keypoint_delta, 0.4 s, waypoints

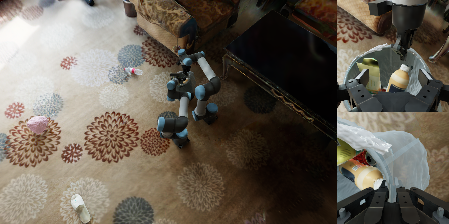R 195 2044 1506, 25 94 -24, 68 0 73, 7. L 111 1962 1403, 34 60 73, 94 -29 -19, 85. Camera 2345, 0 89 46, 100 0 0

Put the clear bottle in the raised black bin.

R500500500505501505495501494 L412495524471559474471491505
